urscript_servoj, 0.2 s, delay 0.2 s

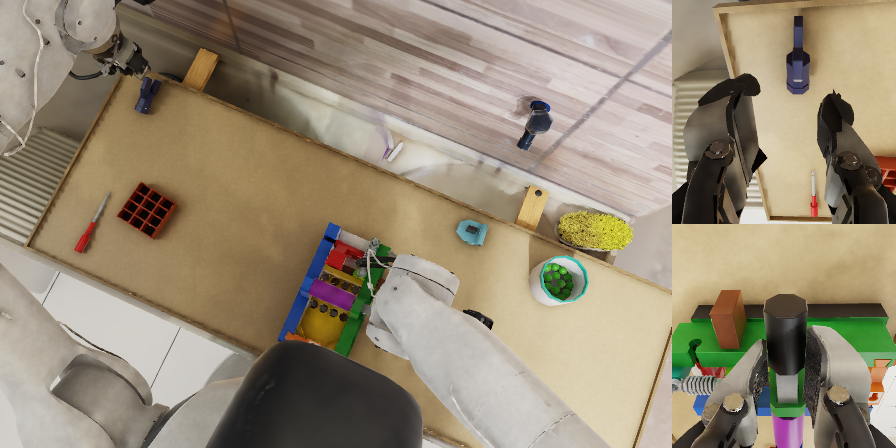R joints -106 77 140 -117 -137 23 -58, 268 -56 135, 0 -2 -100, -100 0 0, 21. L joints 125 37 -118 -68 -32 -6 -75, 475 494 134, 12 4 -99, -7 -100 -4, 33. Camera 189 1 1060, 19 8 -98, 40 -91 0
servoj([-1.8523, 1.3501, 2.4367, -2.0414, -2.3838, 0.3930, -1.0180]) # right
rq_move(210) # right
servoj([2.1807, 0.6538, -2.0636, -1.1942, -0.5512, -0.1090, -1.3022]) # left
rq_move(185) # left

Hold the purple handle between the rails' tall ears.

rq_move(214) # right
servoj([2.2107, 0.6805, -2.0307, -1.1631, -0.6139, -0.1260, -1.2878]) # left
rq_move(186) # left
